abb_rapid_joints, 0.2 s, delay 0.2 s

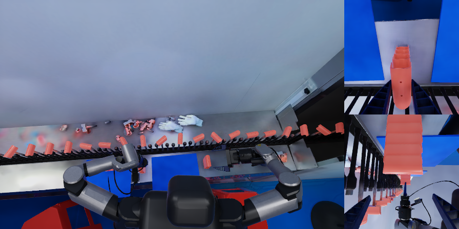R joints -66 -91 97 -88 4 -64 137, 302 -231 172, 0 85 -53, -100 -3 -5, 101. L joints -69 89 -75 -134 -98 -69 21, 260 253 121, 0 -1 -100, -9 100 -1, 30. Camera 58 26 1291, 45 2 -89, 2 -100 -1
T_ROB_R: MoveAbsJ [-65.6,-91.0,96.8,-87.5,4.1,-64.4,137.5], vmax, fine, tool0;
T_ROB_R: g_MoveTo 100.9;
T_ROB_L: MoveAbsJ [-69.1,88.9,-75.2,-133.8,-98.3,-69.1,20.7], vmax, fine, tool0;
T_ROB_L: g_MoveTo 30.3;

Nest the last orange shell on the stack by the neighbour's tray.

T_ROB_R: g_MoveTo 101.8;
T_ROB_L: MoveAbsJ [-68.6,88.4,-75.7,-133.5,-99.2,-68.5,20.5], vmax, fine, tool0;
T_ROB_L: g_MoveTo 19.7;
